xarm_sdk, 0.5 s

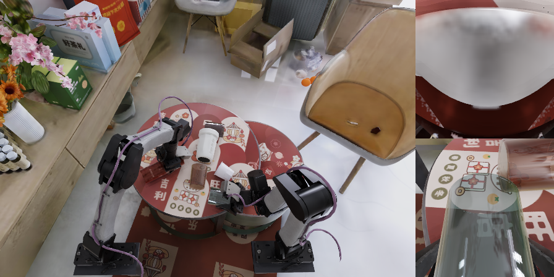R 199 -98 24, 17 84 -52, 98 -21 0, 64. L 341 128 27, -11 21 -97, -87 -49 0, 61. Camera -129 -27 975, 54 -2 -84, -1 -100 2
right.set_servo_cartesian([199.3, -97.7, 24.4, -179.6, -58.7, 77.8])
right.set_gripper_position(609)
left.set_servo_cartesian([340.8, 128.2, 26.7, -179.8, 13.7, -60.4])
left.set_gripper_position(580)

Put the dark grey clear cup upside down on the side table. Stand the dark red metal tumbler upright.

right.set_servo_cartesian([177.1, -127.4, 45.1, -165.4, -45.2, 63.1])
right.set_gripper_position(219)
left.set_servo_cartesian([344.8, 122.8, 98.4, -182.3, -4.5, -65.2])
left.set_gripper_position(187)
